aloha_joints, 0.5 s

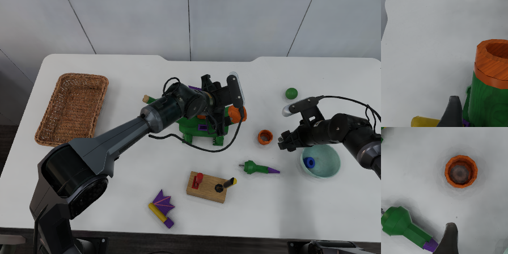R joints -1 82 -47 13 37 -34, 313 -278 156, 34 17 -92, 40 -91 -2, 69. L joints -44 115 -93 -5 34 40, 380 -77 208, 40 -47 -79, -91 -26 -32, 70. Camera -3 -1 855, 44 3 -90, 1 -100 -3
[-0.764, 2.009, -1.622, -0.093, 0.598, 0.700, 0.70, -0.018, 1.435, -0.814, 0.229, 0.647, -0.590, 0.69]

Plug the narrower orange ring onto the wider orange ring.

[-0.529, 1.709, -1.397, -0.065, 0.671, 0.506, 0.71, 0.050, 1.837, -0.916, 0.437, 0.454, -1.080, 0.68]
